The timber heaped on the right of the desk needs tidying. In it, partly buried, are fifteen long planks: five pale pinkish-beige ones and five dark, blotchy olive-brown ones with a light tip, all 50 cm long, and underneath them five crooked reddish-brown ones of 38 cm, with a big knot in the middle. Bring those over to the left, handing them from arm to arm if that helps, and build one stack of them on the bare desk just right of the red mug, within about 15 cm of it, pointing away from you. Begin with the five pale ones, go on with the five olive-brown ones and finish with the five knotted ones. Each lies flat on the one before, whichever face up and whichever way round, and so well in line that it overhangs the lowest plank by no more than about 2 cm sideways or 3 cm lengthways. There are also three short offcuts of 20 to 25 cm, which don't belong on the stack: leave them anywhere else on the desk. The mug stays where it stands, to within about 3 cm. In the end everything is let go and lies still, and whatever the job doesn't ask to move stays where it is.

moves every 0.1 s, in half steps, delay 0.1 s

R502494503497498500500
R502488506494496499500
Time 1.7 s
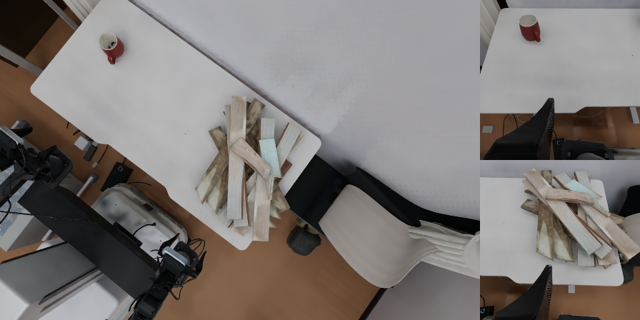C585 R460778204541566562584499445100 L333778294546568557580495440100

R508474514486490495500
R511460522482486493500
R517448532476480491500
R523442540473476488500
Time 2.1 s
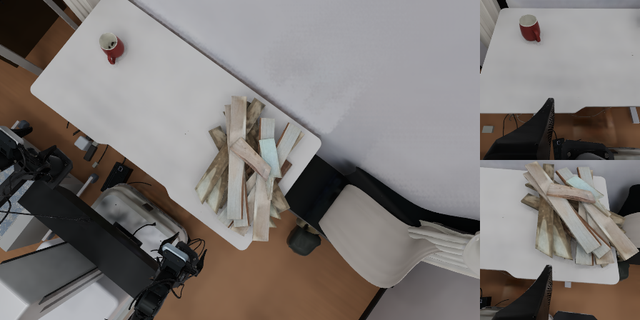C585 R461774206538572558587494451100 L333778294546568557580495440100

R532442553469472486500
R540444563468470484500
R549450576466468485500
R557456585466464488500
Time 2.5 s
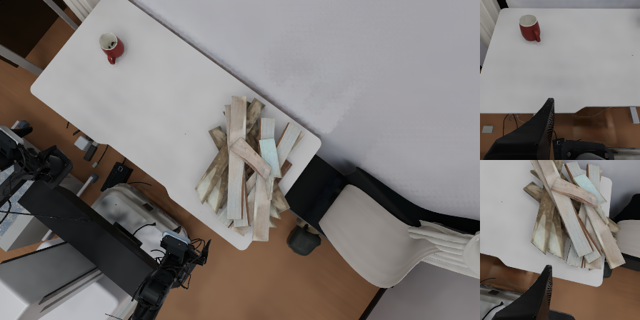C585 R466766215535581548592480468100 L333778293546568557580495440100

R561468602467460490500
R566480611467458492500
R573498618467458492500
R579514621468456494500
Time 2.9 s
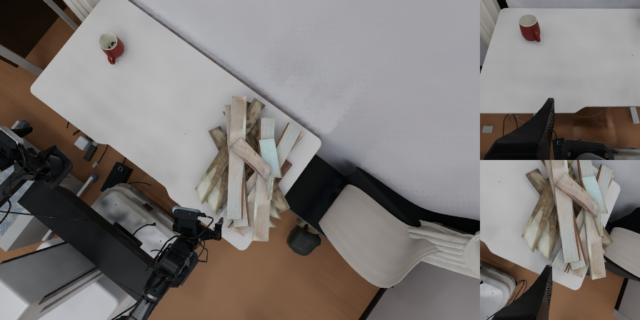C585 R476763231527589537596474494100 L333778293546568557580495440100

R581534622469454496500
R583550620470454497500
R581566614472456499500
R579578608476458501500
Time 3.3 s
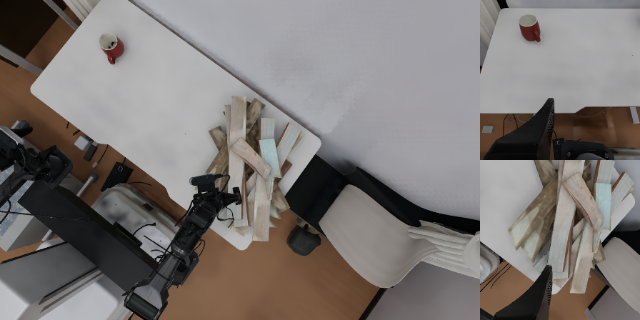C585 R489772251518596523594476524100 L333778294546568557580495440100

R573592598477460502500
R569600591480460503500
R563610580481460504500
R561618574482462506500
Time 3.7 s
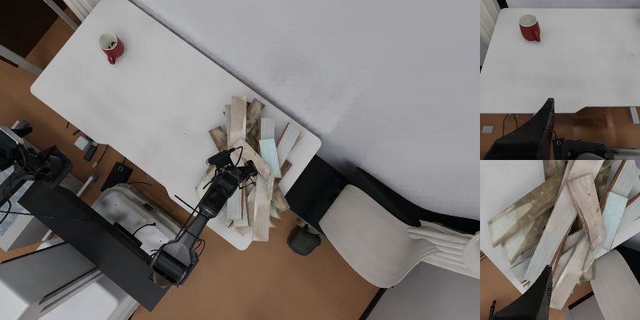C585 R500790265511599512587485547100 L333778294546568557580495440100

R555626564483462508500
R549632556486464508500
R541626544488466507500
R536620538490470507500
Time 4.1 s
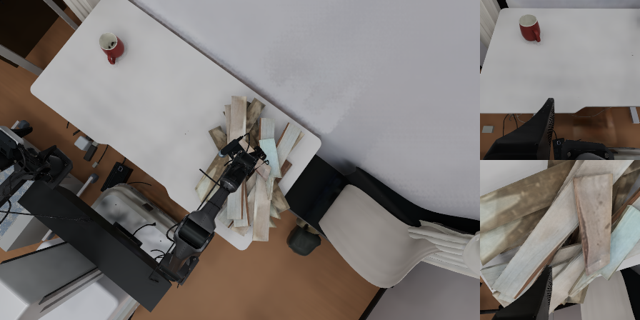C585 R508812274503600502576496565100 L333778294546568557580495440100

R528590527492476506500
R522564519495482504500
R514530512498490501500
R510508510
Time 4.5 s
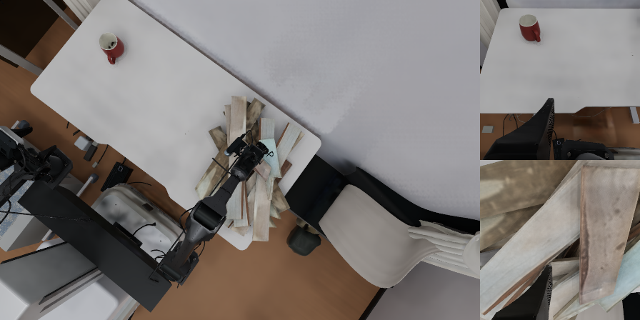C585 R510826277500600497568502573100 L333778294546568557580495440100

R508498507
R505496504
R504496502
R504496502
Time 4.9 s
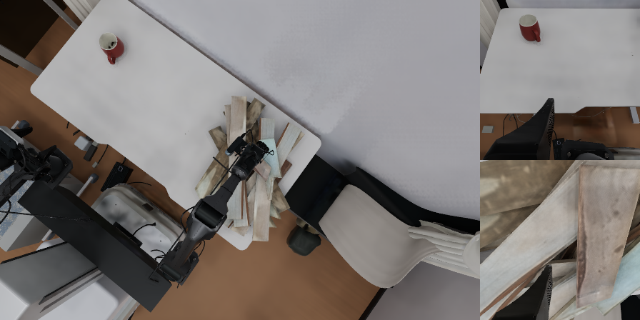C585 R511826278500600498568501574100 L333778294546568557580495440100

R504498502
hold
hold
hold
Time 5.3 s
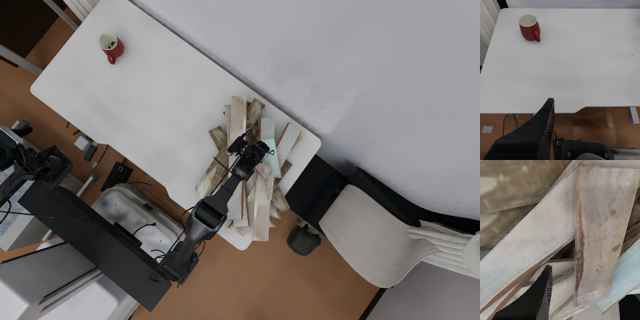C585 R512826278501600498568501574100 L333778294546568557580495440100

hold
R502516506501502502485
R506528511501504504485
R506528511501504504492
R506528508
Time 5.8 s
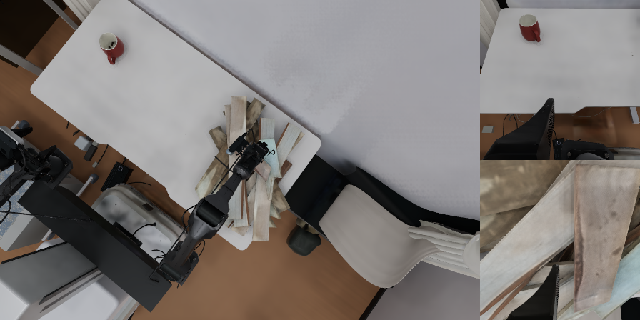C585 R512829279499600499568502573086 L333778294546568557580495440100

R504524505
R502522506
R503520508
R503518508
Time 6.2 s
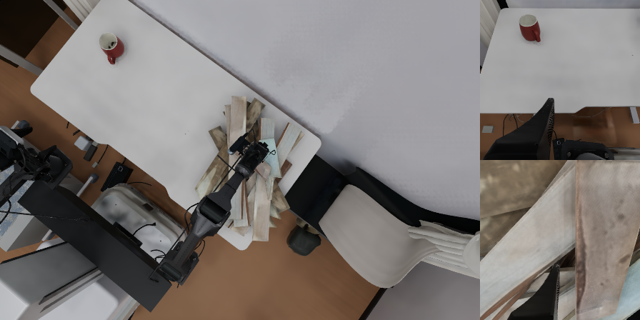C585 R512833279497600497569504572086 L333778294546568557580495440100

R503516508
R503516508
R502516506
R502512506
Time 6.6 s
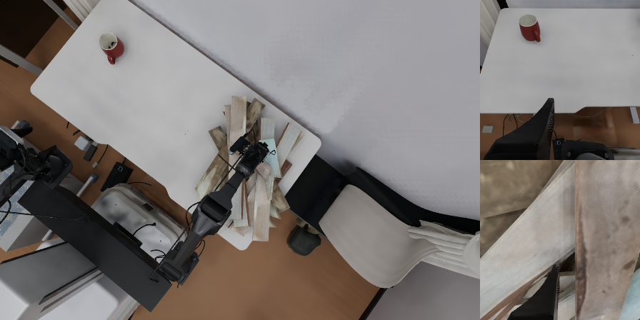C585 R512836279498600498569503572086 L333778294546568557580495440100

R501508504
R501504504
R501502504
hold
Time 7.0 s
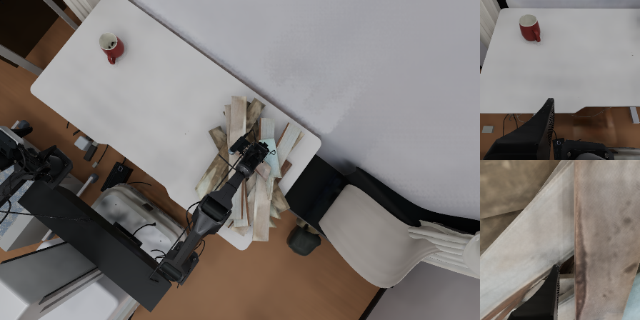C585 R512837279498600498569503572086 L333778294546568557580495440100

hold
hold
hold
hold
hold
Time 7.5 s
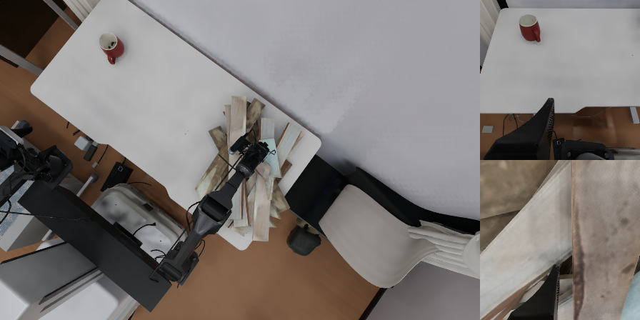C585 R513837280498600499569502572086 L333778294546568557580495440100

hold
R499500498500500503460
R499500498500500503460
R499500498498500501460
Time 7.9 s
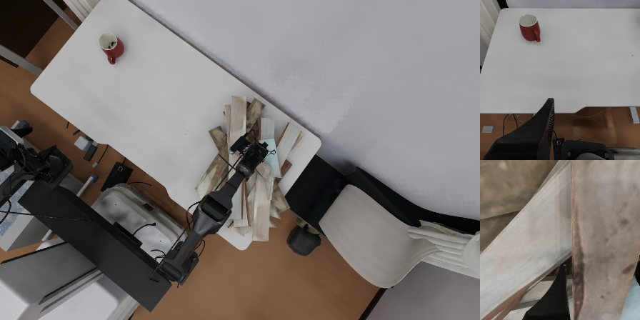C585 R512837280498600499569502572060 L333778294546568557580495440100

R502500499500500500460
R503498500500500500460
R502500499500500500460
R502500499
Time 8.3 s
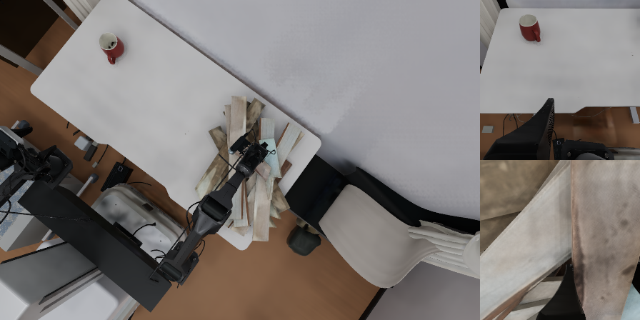C585 R513837280498600499569502572060 L333778294546568557580495440100

hold
R500500500
hold
R499488498
R498476497
R484460499500502500490
R474442502500504500490
R438446514502510499490
R408458524500516500490
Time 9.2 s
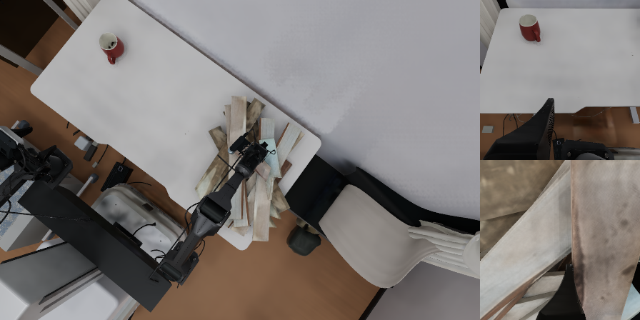C585 R510831280498600499570502571060 L333778294546568557580495440100

R375480537500522500490
R361494545500526497490
R356502548502528496490
R356502551502528496490
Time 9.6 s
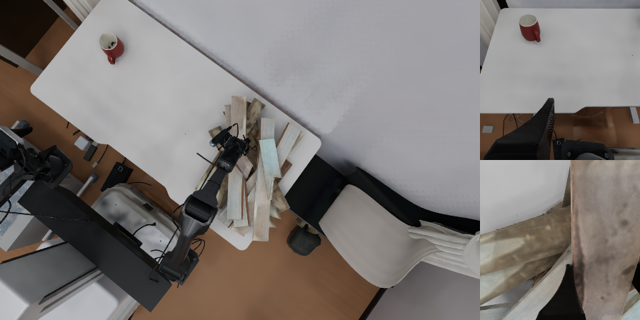C585 R488830286497600497578504562060 L333778294546568557580495440100

R360502550502528496490
R362500549504530495490
R363506548504530495490
R365512547502528496490
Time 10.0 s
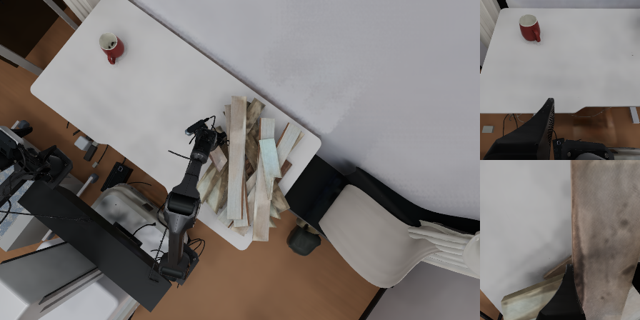C585 R465831293499600497587502550060 L333778294546568557580495440100

R382532543502524496490
R399548539502522496490
R421574532502516496490
R439592526503514498490
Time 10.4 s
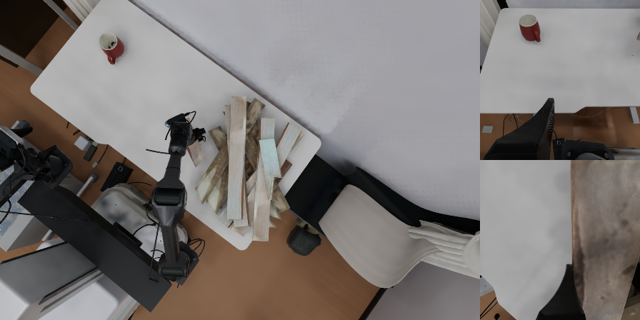C585 R446839299500600496592501540060 L333778294546568557580495440100

R455594524503510498490
R467590522506508498490
R478570521506504498490
R486554518506502498490
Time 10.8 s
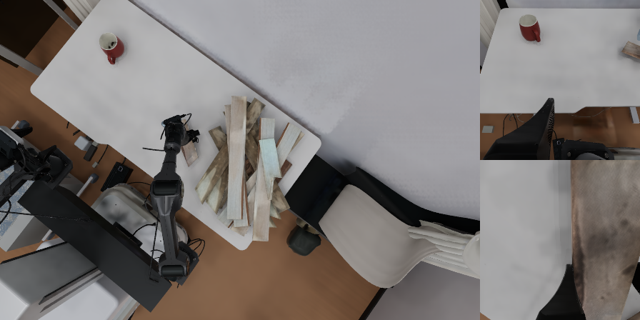C585 R441856300500600495594501535060 L333778294546568557580495440100

R492534516506502498490
R495520514506500498490
R497510512506500498490
R497508510
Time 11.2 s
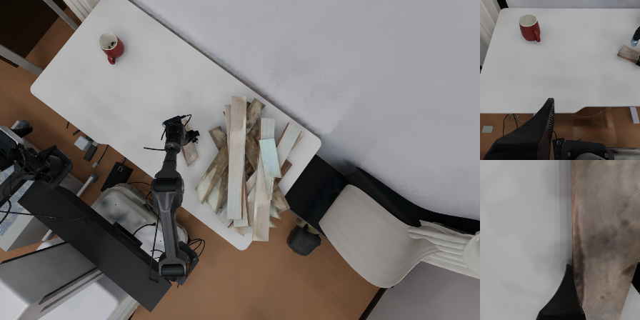C585 R440860301500600497594501535060 L333778294546568557580495440100

R498506507
R498506507
R496506505
R496506505
R496506505
R498506504
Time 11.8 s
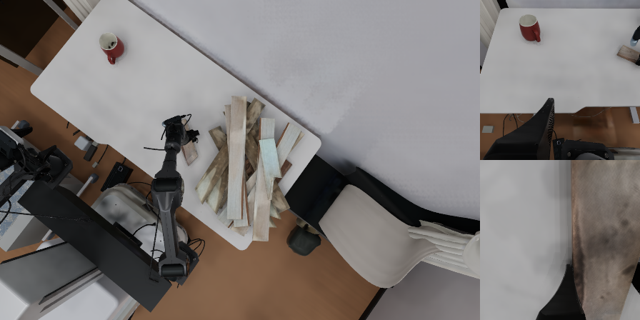C585 R440860302501600497594500535060 L333778294546568557580495440100

R498506504
R497506502
R498506501
R498506501
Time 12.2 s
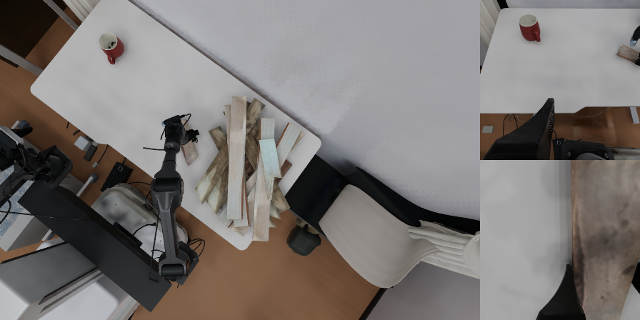C585 R440860302501600498594500535060 L333778294546568557580495440100

R498506501
R498506501500500500540
R498506501500500500540
R500504500500500500534
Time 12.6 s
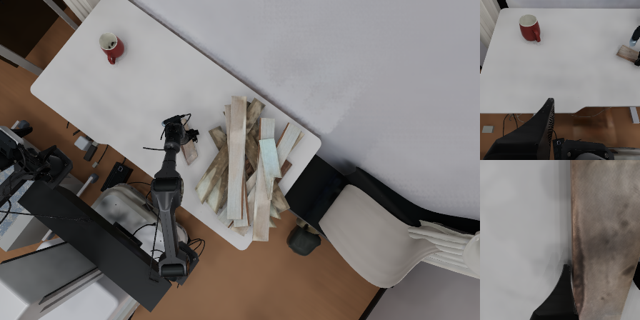C585 R440861303501600499594499535085 L333778294546568557580495440100

R499500496497500500515
R498500491
R498500491
R500500493
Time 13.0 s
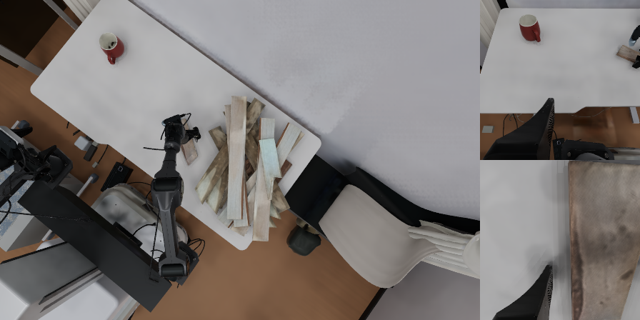C585 R440861303501600499594499535099 L333778294546568557580495440100

R498500494
R498494494
R499488496
R501464494
R505438496
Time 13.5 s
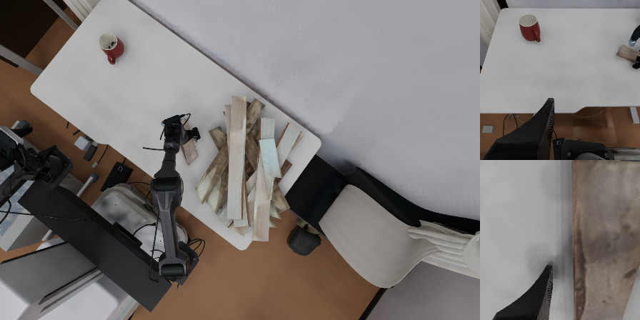C585 R439861302501600498594500535099 L333778294546568557580495440100

R518400497503502500500
R530372497506502501500
R553364490508504501500
R577370482507506502500
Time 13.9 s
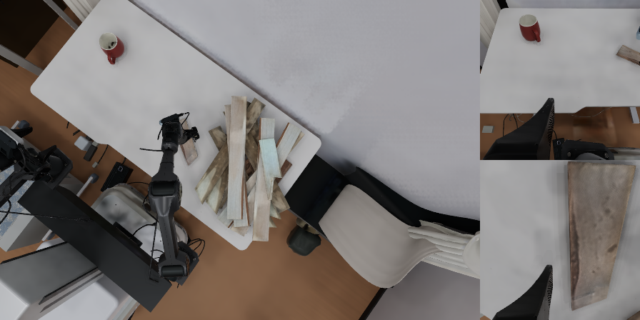C585 R442845301502600498594499535099 L333778294546568557580495440100

R604396472507508502500
R618418464507508502500
R632448459507508502500
R639468458510508503500
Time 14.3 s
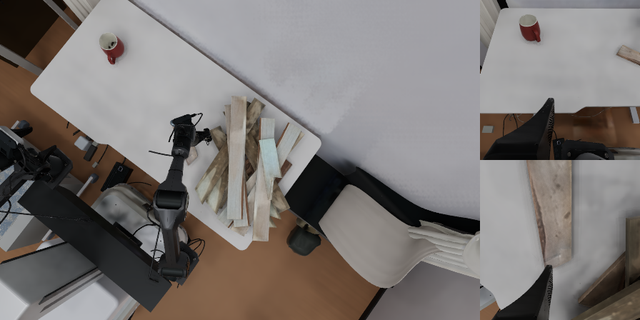C585 R459833295501600499595499530099 L333778294546568557580495440100

R644478459512508503500
R648482461514508502500
R648480464514508502500
R648480464514508502500
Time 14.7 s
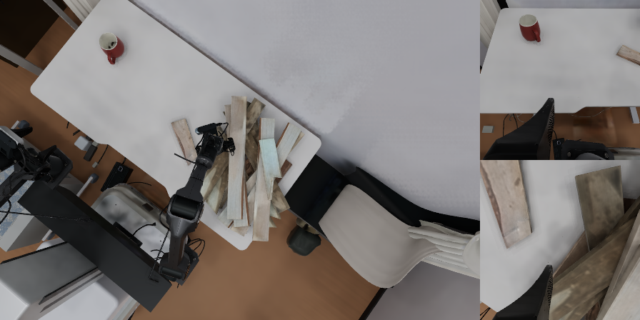C585 R482832287499600502597501525099 L333778294546568557580495440100

R648480464516506501500
R651478464514506499500
R652480466516508498500
R651482464514508499500
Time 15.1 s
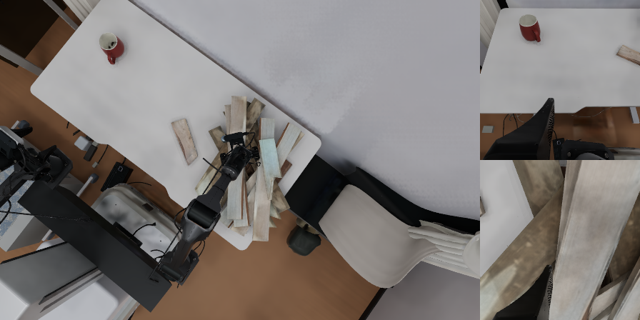C585 R506831280498600508598500520099 L333778294546568557580495440100

R638484461513506500500
R627484462510506500500
R594484472507504500500
R568484481506502501500
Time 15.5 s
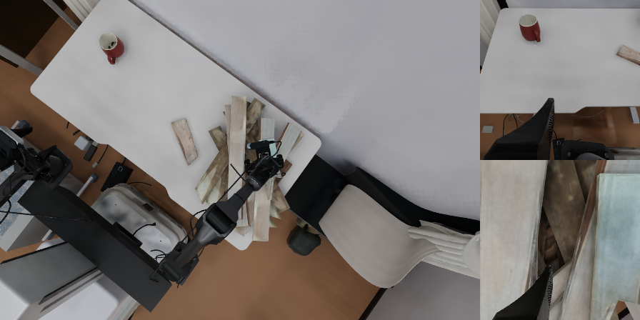C585 R527831274499599512599499515099 L333778294546568557580495440100

R537484492
R517484500
R507484502
R507484502
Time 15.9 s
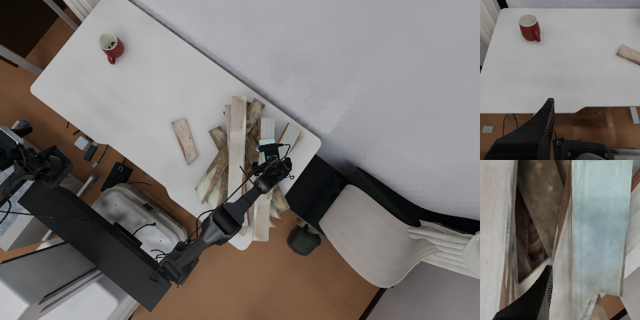C585 R531832273498599513599500515099 L333778294546568557580495440100

R508484501
R508484501
R508486501
R506488501
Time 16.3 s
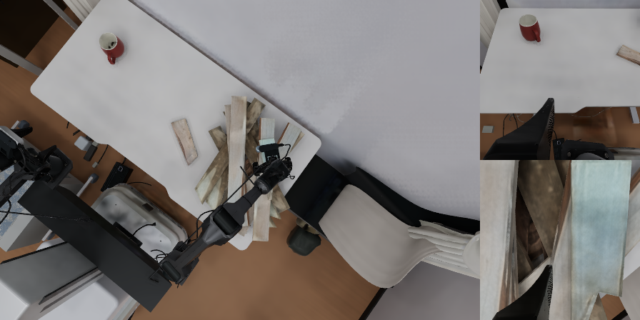C585 R531831273497599513599501515099 L333778294546568557580495440100

R504490502
R501492502
R501494502
R501496502
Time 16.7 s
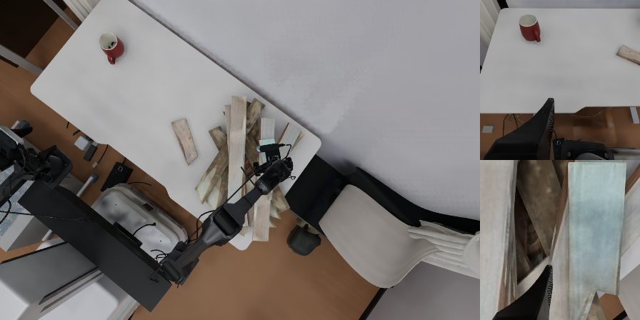C585 R532830273498599514599500515099 L333778294546568557580495440100

hold
hold
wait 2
R501516502500500500490
R504532502500500500490
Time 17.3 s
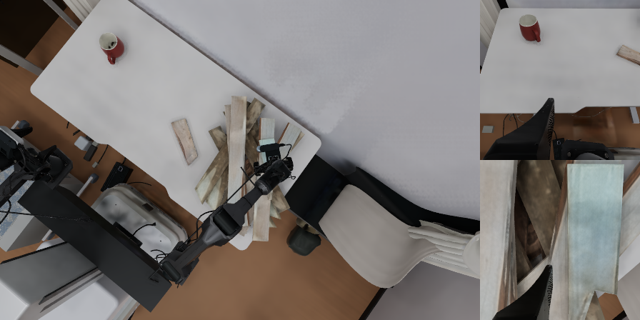C585 R532830273498599514599500515095 L333778294546568557580495440100

R504532502500500500494
R504538502
R505536504
R505536504500500500500
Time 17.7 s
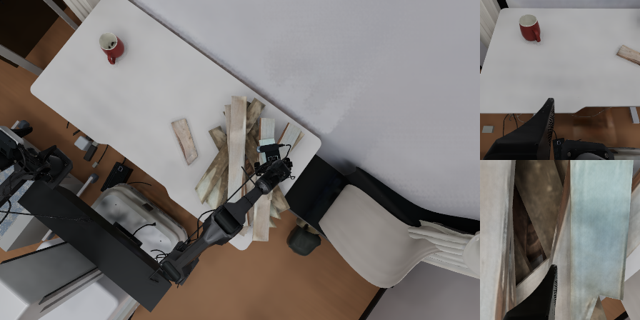C585 R531834273497599514599501516090 L333778294546568557580495440100

R507534502
R505530504
R507526502
R505526504
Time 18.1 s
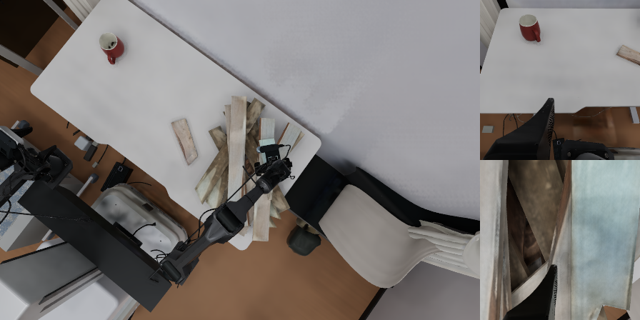C585 R532837273496599513599502516090 L333778294546568557580495440100

R505526504
R505524504
R504518502
R504514502
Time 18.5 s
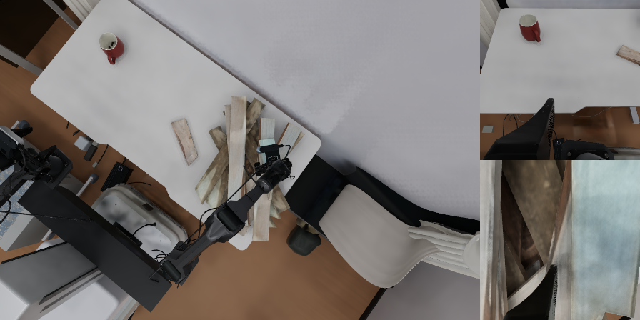C585 R532840273496599513599502516090 L333778294546568557580495440100

R504510502
R504510502
R504510502
R503510500
R501506502
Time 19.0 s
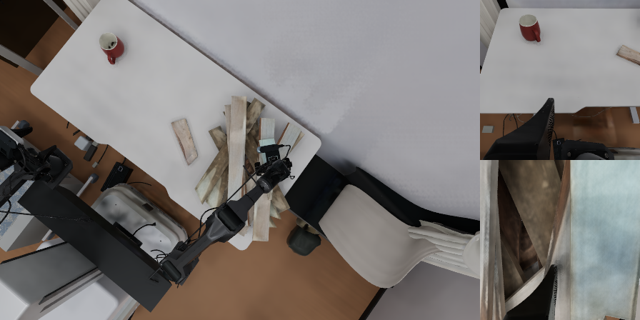C585 R532841273497599514599501516090 L333778294546568557580495440100

hold
hold
hold
hold
R500500500500500500460
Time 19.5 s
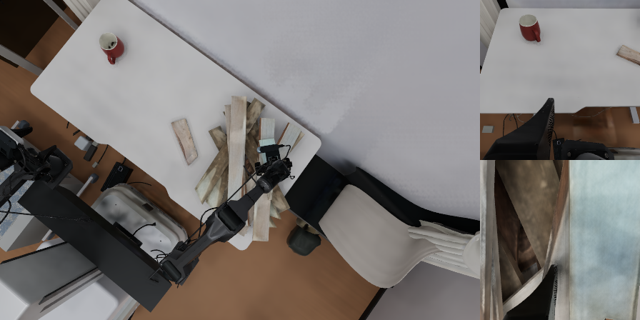C585 R532841273497599514599501516090 L333778294546568557580495440100

R500500500500500500460
R500500500500500500460
R500500500500500500460
R500500500500500500460
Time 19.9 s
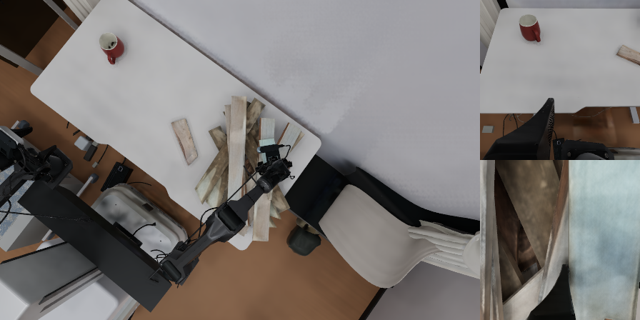C585 R532841273497599514599501516068 L333778294546568557580495440100

R499500498500500500460
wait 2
R499498498
R499496498
R496480498
R492464496
R469450498500498500490
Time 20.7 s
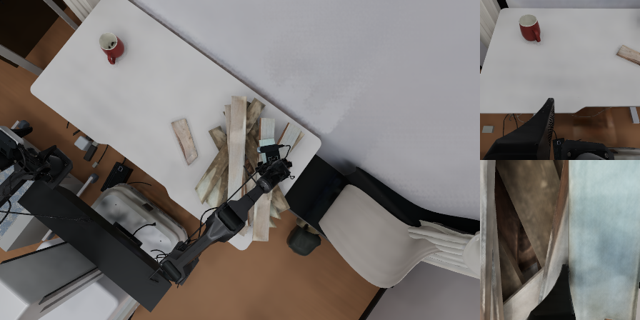C585 R532840273497599514599501516068 L333778294546568557580495440100

R447440500
R408454507500494500490
R378472517500492500490
R355488524500492500490
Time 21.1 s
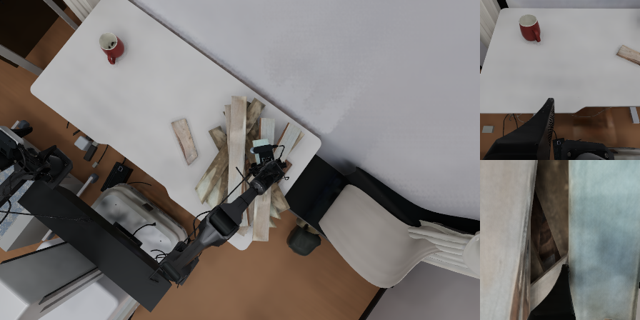C585 R520833272496599513598501519068 L333778294546568557580495440100

R348496524502492499490
R345498524502494499490
R348498524503494498490
R348498524504494499490
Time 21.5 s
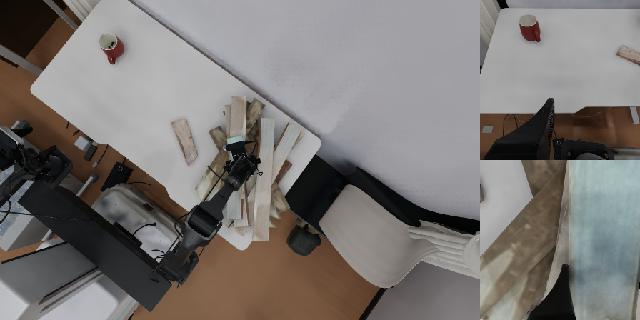C585 R494834276495599512597502524068 L333778294546568557580495440100

R347498523504494499490
R348498521502494499490
R346498521502494499490
R347498520502494499490
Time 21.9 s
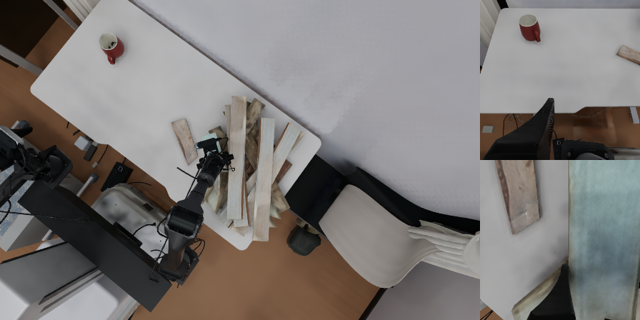C585 R469834279495599512596502529068 L333778294546568557580495440100

R349498519503492498490
R349498519503492498490
R349498519502492499490
R360512517502494499490
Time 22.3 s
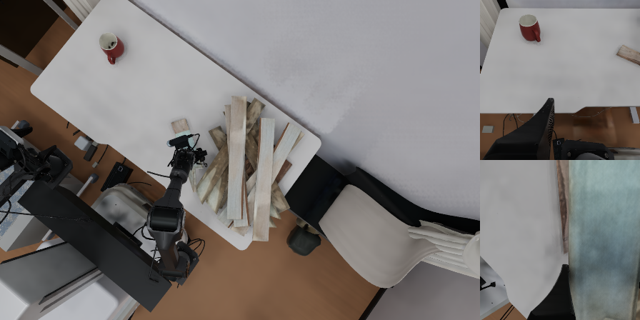C585 R443835282495599513594501534068 L333778294546568557580495440100

R373528521
R397558523502498499490
R414578525
R435590524503498498490
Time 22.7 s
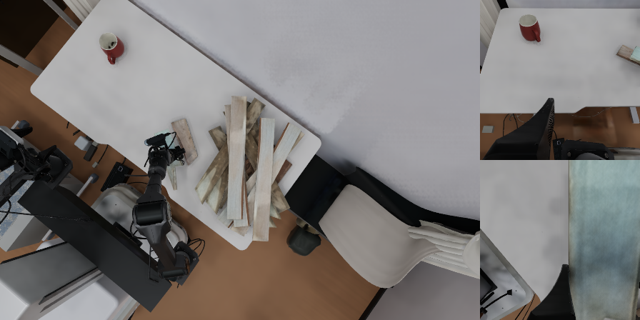C585 R424843284495599512593500536068 L333778294546568557580495440100

R451592522
R469576518
R479562516
R488542514
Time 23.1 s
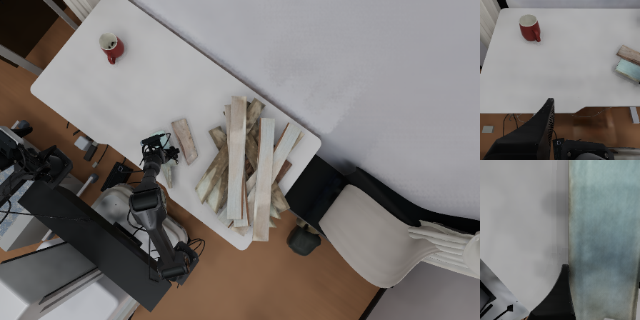C585 R419858285496599512593499536068 L333778294546568557580495440100

R492528513
R496516511
R494508509
R495504506
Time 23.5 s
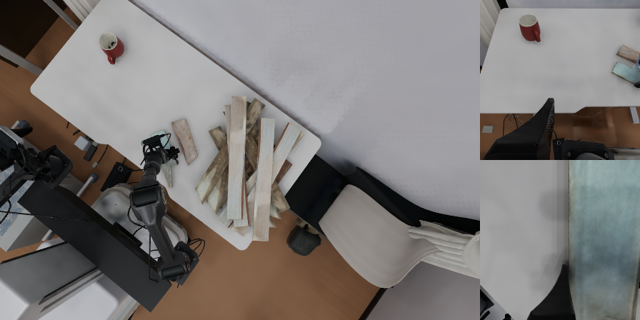C585 R419861286496599513593499536068 L333778294546568557580495440100

R495504506
R496504505
R496504505
R496504505
R496504505
R498504504
R497504502
R497504502
